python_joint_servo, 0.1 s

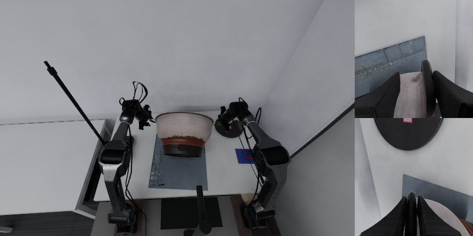R joints 9 107 -95 5 61 93, 444 -206 177, 36 14 -92, -93 -3 -37, 12. L joints -6 114 -108 -12 69 -80, 470 210 186, 33 -20 -92, 91 -21 37, 42. Camera -122 44 891, 65 0 -76, -3 -100 -2
right.servo_j([0.157, 1.871, -1.655, 0.087, 1.058, 1.630])
right.gripper.move(0.012)
left.servo_j([-0.104, 1.984, -1.893, -0.204, 1.206, -1.402])
left.gripper.move(0.042)

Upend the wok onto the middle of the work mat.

right.servo_j([0.160, 1.876, -1.659, 0.086, 1.049, 1.597])
right.gripper.move(0.000)
left.servo_j([-0.122, 1.867, -1.768, -0.128, 1.069, -1.288])
